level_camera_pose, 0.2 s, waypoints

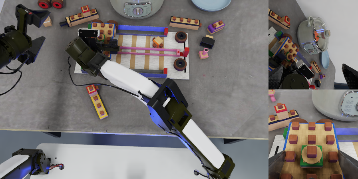R -137 701 475, 5 50 86, 100 1 -7, 77. L -252 485 367, 38 44 81, 44 -86 26, 88. Camera 795, -1 94 35, 100 1 0
R466675369505550586600501493077 L437621342538544581544414526088

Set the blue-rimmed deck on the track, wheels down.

R466678368505551586600501494037
